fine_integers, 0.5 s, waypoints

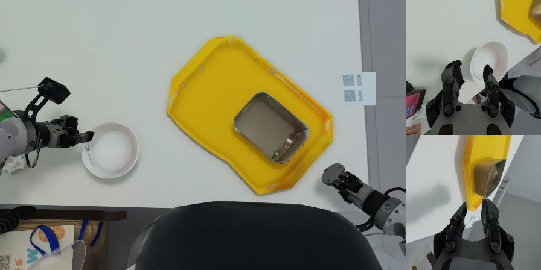R 272 -288 83, 54 62 -57, 37 43 82, 33. L 361 321 103, 24 -51 -82, -41 -82 39, 45. Camera 185 20 1040, 19 0 -98, 3 -100 0
27217,-28791,8266,8845,23687,12319,3252,36150,32127,10298,25703,-4748,4731,4514

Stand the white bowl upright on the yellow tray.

27221,-28803,8269,8840,23701,12299,3368,35947,32943,10118,25694,-4661,4766,4555
